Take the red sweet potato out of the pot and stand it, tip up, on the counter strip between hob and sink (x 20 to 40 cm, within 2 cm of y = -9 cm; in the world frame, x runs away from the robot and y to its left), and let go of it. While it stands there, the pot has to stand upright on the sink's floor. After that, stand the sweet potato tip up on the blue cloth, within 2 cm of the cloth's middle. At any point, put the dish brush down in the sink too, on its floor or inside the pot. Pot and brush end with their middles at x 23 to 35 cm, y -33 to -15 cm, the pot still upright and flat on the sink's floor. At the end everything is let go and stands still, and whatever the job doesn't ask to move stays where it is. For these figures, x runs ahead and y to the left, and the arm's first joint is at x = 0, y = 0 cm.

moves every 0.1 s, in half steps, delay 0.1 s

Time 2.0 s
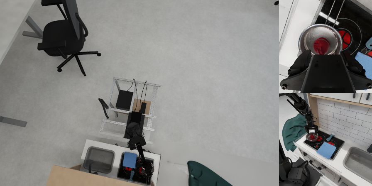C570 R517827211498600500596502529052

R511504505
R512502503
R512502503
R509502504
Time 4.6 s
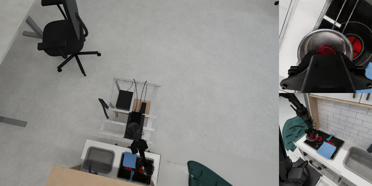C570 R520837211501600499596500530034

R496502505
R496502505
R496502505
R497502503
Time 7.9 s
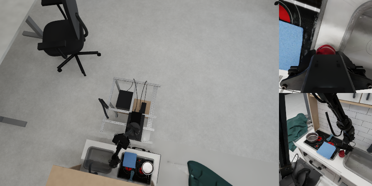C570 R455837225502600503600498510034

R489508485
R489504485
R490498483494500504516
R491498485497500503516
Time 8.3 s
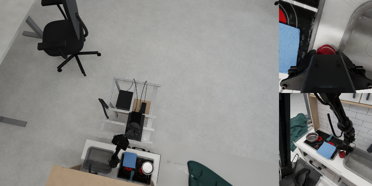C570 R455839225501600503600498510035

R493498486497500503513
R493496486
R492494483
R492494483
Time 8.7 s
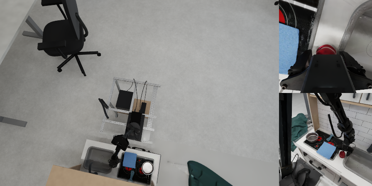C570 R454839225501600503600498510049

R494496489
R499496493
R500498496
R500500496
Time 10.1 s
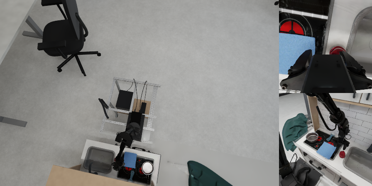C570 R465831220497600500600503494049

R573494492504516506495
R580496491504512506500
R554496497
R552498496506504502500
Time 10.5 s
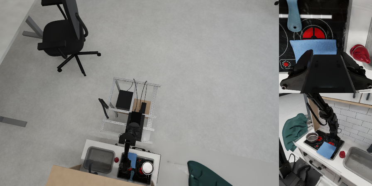C570 R477830217495600501598506482045

R565498491505516504500
R574496486504514506500
R551498492
R551500492503504503494
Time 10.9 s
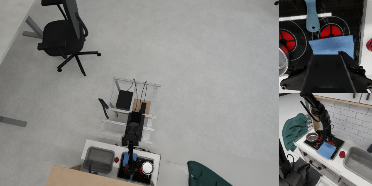C570 R488829215493600503596508472045

R562500487504516506494
R572500485503516508500
R551502493502504505500
R551502493503504503500
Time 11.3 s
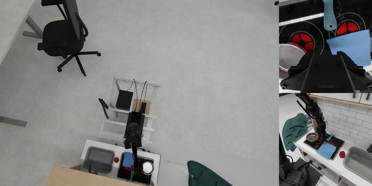C570 R499829212491599505591511461039

R561498489504516506500
R570498484504518506500
R551502493503504503500
R548502494503508503494
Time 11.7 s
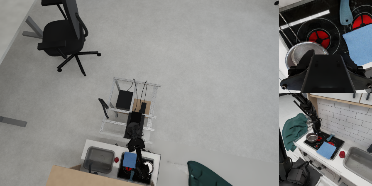C570 R509829209488599507587514452039

R555502493504518506494
R557504489504516506500
R547504496505510504500
R536508498503506503500
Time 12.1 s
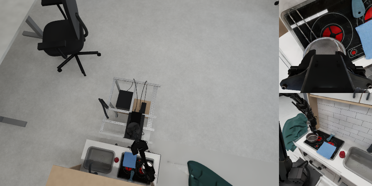C570 R518829207486599509581517443034

R529510499502506501500
R523510501
R521508502504504502500
R518506503504504502500
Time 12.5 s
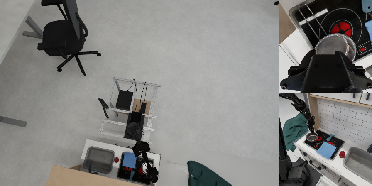C570 R523831205485598510579518441034

R516506503502504501500
R516506503
R516506503504504502500
R512504503
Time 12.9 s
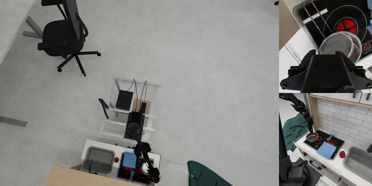C570 R526832204485598510577518439034

R507504505
R502502505
R502500505
R502500505
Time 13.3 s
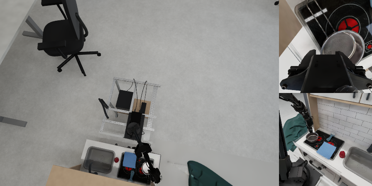C570 R527833204484598510577519439034

R502500505
hold
hold
hold
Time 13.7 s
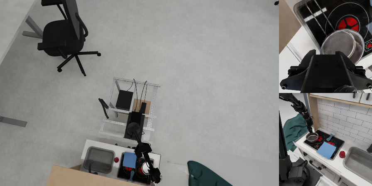C570 R527833205484598511577519439034

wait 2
R498512499
R501522498
R499524497
R499520497
R500516496
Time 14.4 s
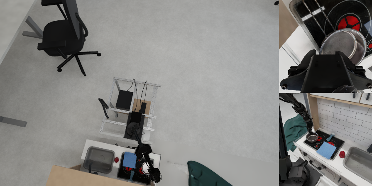C570 R527836206483598514576522439034

R500514496
R500514496
R500516496
R500514496
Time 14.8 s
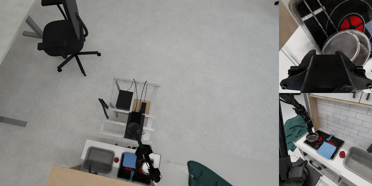C570 R527839206483598514577521439034

R498508495498500499466
R500504496498502499466
R500502496498502499481
R498502495498500499492
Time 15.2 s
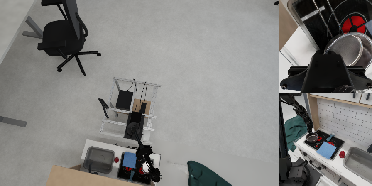C570 R527840206483598514576522439009

R500500496496500498492
R500502496498500499492
R500502496
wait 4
R494462498
R489422495
R461408501498492499492
R437402506496486498492
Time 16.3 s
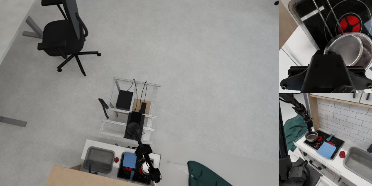C570 R526834205484598513577521439009

R420434514498488499493
R413468520501488503492
R414484522501486503492
R419490522499484502492
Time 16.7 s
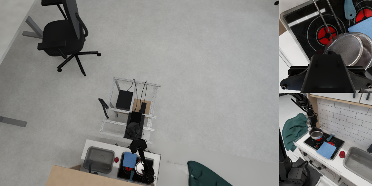C570 R513823207484598511583519447009

R418492524501486503493
R418494524501488503492
R416496523502488501492
R415496525502486501492
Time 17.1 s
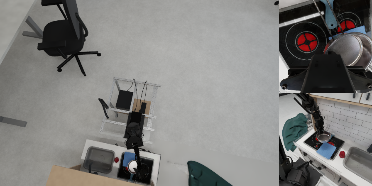C570 R499823211483598509588519457009

R415496525501488503492
R417496526501488503492
R417496526501488503492
R417496526501488503492
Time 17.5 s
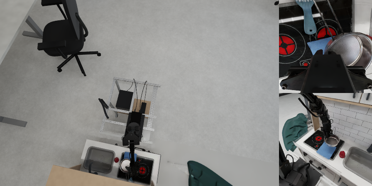C570 R484824214482598507593519467009

R417498527501488503493
R418498528502488501492
R419498531502490501493
R420498529501490503492
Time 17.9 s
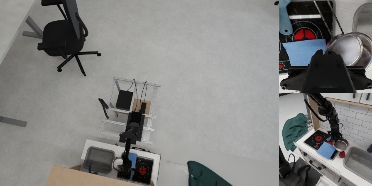C570 R469824217482598504596519478009

R419498531504490502492
R419498531502490501493
R419498531501490503493
R419500531502490501493
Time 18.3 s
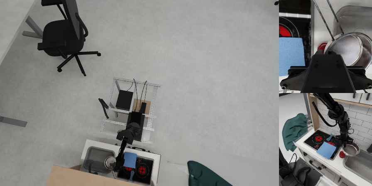C570 R454825221481598502597519488009

R422500530502488501492
R421498527500490500492
R421500527502490501492
R422502525500492500492
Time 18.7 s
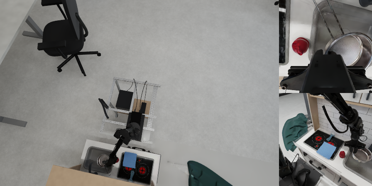C570 R440825226480598501598520501009

R426512525501490498493
R426520525500488500492
R425524522502484501493
R440540524502494501492
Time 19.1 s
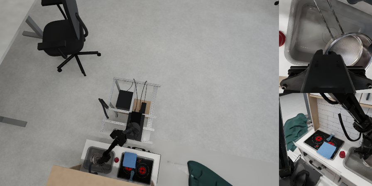C570 R426828229480598498597520512009

R460560522
R470566520503498497492
R480566511
R492562508
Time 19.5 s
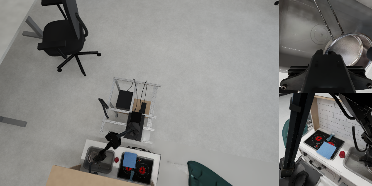C570 R418839231480598497597520514009

R499552506
R500540504
R498528504
R498524506
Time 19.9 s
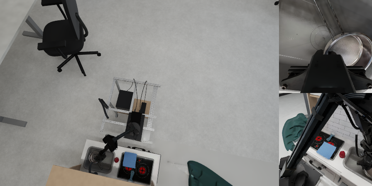C570 R418849232481598497597519515009

R498520504
R498516504
R498512504
R497512503
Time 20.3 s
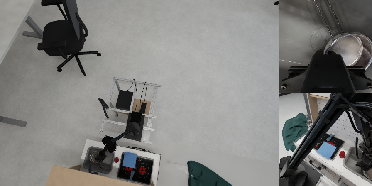C570 R418853232481598498597519515009

R495512502
R497510503
R498506504500500500525
R500504504501500498525
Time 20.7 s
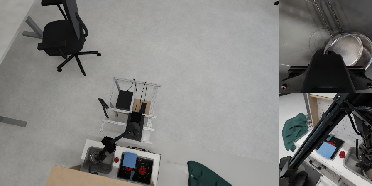C570 R417855231480598497597520515012

R499502506503500497517
R500500504
hold
R500498504
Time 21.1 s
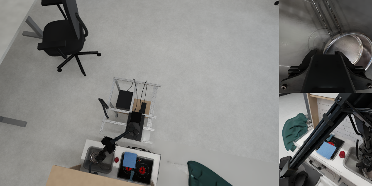C570 R416855231480598497597520514032

R500500504
hold
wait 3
R511460500
R521420502
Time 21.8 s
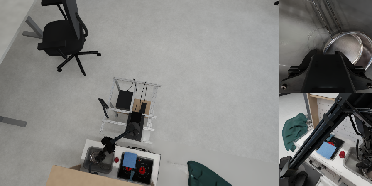C570 R417855232481598498597519514032

R549404493499500497505
R572406485497502492505
R596424478499500487508
R604432475499498487506
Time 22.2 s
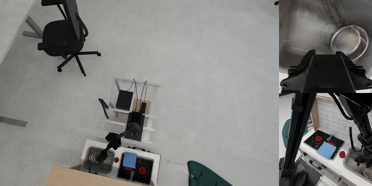C570 R426839232486599499598514512037

R609436475499498487508
R609436475499500487505
R579464479499498491506
R549494488498496495500
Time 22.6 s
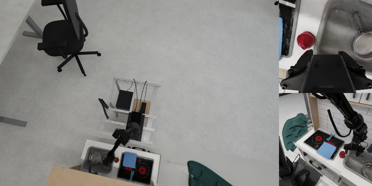C570 R445827227495600500599505511046

R534508497
R526510500
R524508499502502496500
R522508499
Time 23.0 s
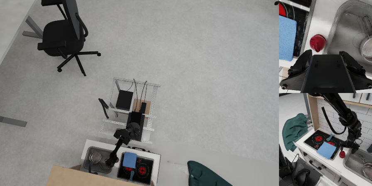C570 R450827227498600501599502512048

R520508498
R522510499500500496500
R518508499
R513506501
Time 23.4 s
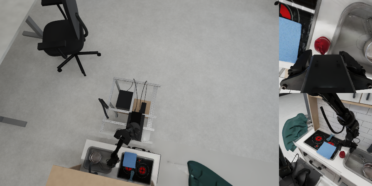C570 R453828226499600500599501511048

R510506502
R508504501
R507504503
R504502502
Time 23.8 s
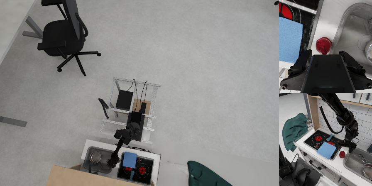C570 R454828226499600500599501511048

hold
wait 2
R504518502
R503534503
R506538507
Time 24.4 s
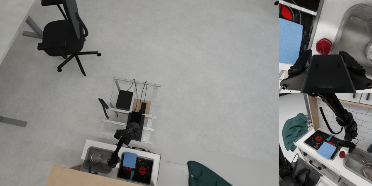C570 R454830226499600499599501511048

R506532507
R505520504
R503516503
R503516503
